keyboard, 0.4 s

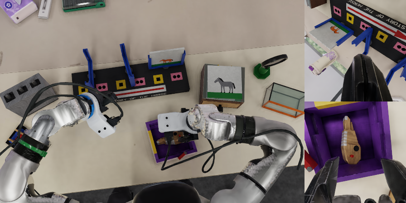R 78 864 167, -29 96 -1, -8 -1 100, 53. L -106 777 240, 46 75 46, -75 61 -25, 0. Camera 958, 0 96 28, 100 0 0

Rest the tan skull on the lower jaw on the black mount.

R> f13 s5 k1 q3 l4
